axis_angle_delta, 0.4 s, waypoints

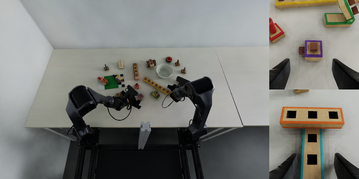R 341 -303 20, 60 -36 -71, -50 -86 2, 53. L 249 15 53, 49 -49 -72, -70 -71 0, 62. Camera -170 16 934, 48 1 -88, 2 -100 0

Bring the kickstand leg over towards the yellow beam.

right position: 0.9 0.0 -0.1; rotation: 0.29 -0.96 -0.02 1.3; gripper: 5.4
left position: 0.0 0.0 0.0; gripper: 6.2
